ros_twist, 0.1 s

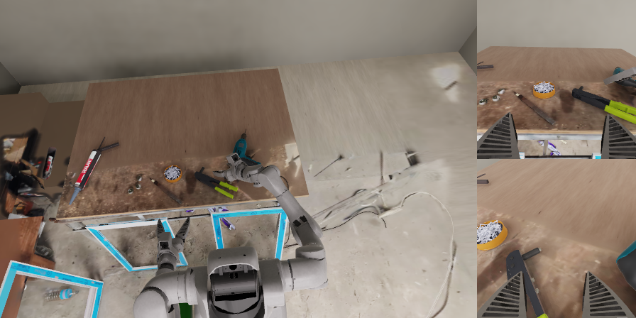R 631 28 93, 55 48 -69, 53 -83 -16, 81. L 335 252 189, 92 -2 -39, -2 -100 1, 119. Camera -148 -10 1418, 53 -4 -85, -10 -100 -2

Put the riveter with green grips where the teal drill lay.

right_twist: {linear: {x: -0.136, y: 0.135, z: -0.068}, angular: {x: -0.37, y: -0.07, z: 0.85}}
right_gripper: {position: 0.082}
left_twist: {linear: {x: 0.000, y: 0.000, z: 0.000}, angular: {x: 0.00, y: 0.00, z: 0.00}}
left_gripper: {position: 0.119}
